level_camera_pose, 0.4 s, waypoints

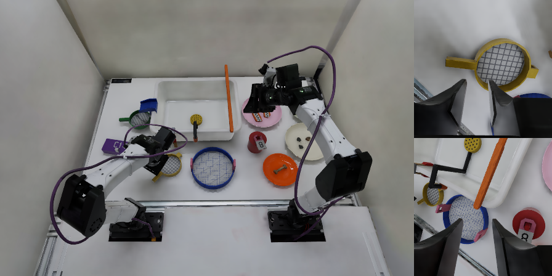R 163 704 560, -56 66 50, 83 41 38, 39. L -199 875 400, -30 91 30, 47 -13 87, 29. Camera 959, 0 85 52, 100 0 0
R541676390444566550583541538039 L450719350470591530547487587029

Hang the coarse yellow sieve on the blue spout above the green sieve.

L456721348467594510530500595029
